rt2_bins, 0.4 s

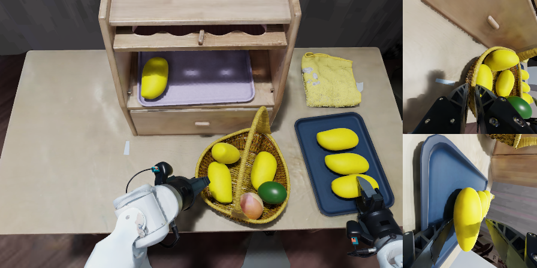R 360 -432 46, 88 6 -46, 44 25 87, 62. L 359 -1 78, 45 -42 -79, 24 -80 56, 11. Camera 149 1 870, 41 -1 -91, -1 -100 1

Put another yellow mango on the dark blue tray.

0 128 128 128 128 128 128 59 128 128 128 128 128 128 255
